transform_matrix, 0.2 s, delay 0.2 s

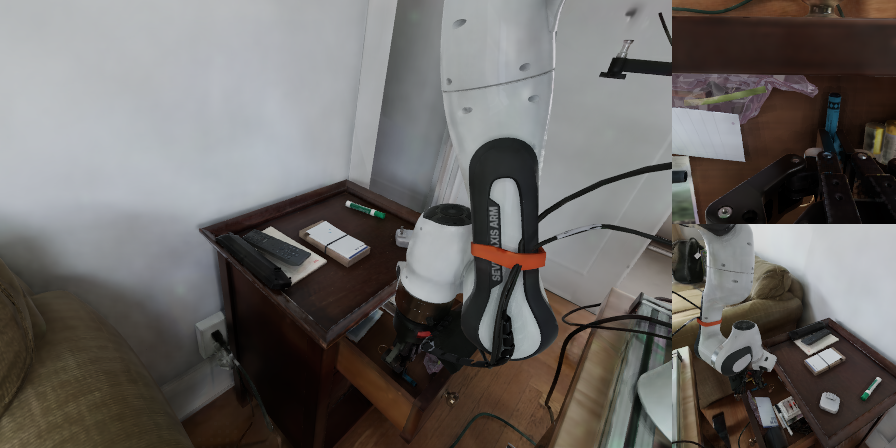R 339 69 -94, 0 1 -100, 1 100 1, 7. Camera 182 462 451, 58 -63 -52, -70 -71 9
matrix: -1.000 0.015 0.004 0.339 0.015 1.000 0.006 0.069 -0.004 0.006 -1.000 -0.094; gripper: 0.007

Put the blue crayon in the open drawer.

matrix: -1.000 0.006 0.002 0.338 0.006 1.000 0.007 0.068 -0.002 0.007 -1.000 -0.093; gripper: 0.000
